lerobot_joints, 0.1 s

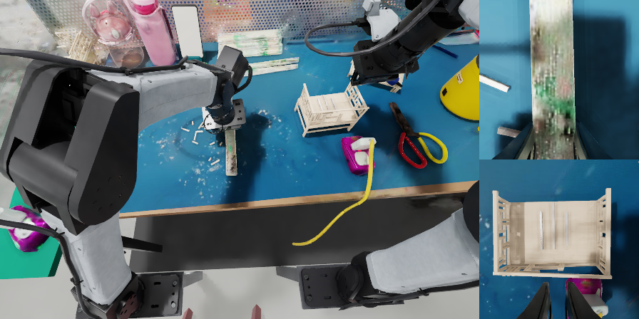R joints -7 101 97 -67 -4 -12, 395 -264 189, 32 4 -95, 11 -99 0, 13. L joints -28 120 84 -37 -2 -33, 404 17 17, 27 -12 -96, 6 -99 14, 28. Camera 51 4 543, 42 -2 -91, -4 -100 0
{"right_j1.pos": -6.9, "right_j2.pos": 101.3, "right_j3.pos": 96.9, "right_j4.pos": -67.4, "right_j5.pos": -4.3, "right_j6.pos": -12.3, "right_grip.pos": 13, "left_j1.pos": -28.3, "left_j2.pos": 120.3, "left_j3.pos": 84.0, "left_j4.pos": -36.8, "left_j5.pos": -1.6, "left_j6.pos": -32.5, "left_grip.pos": 29}

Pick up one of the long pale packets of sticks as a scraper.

{"right_j1.pos": -6.9, "right_j2.pos": 101.3, "right_j3.pos": 96.9, "right_j4.pos": -67.4, "right_j5.pos": -4.3, "right_j6.pos": -12.3, "right_grip.pos": 12, "left_j1.pos": -22.9, "left_j2.pos": 117.3, "left_j3.pos": 80.1, "left_j4.pos": -36.4, "left_j5.pos": -1.6, "left_j6.pos": -26.3, "left_grip.pos": 0}
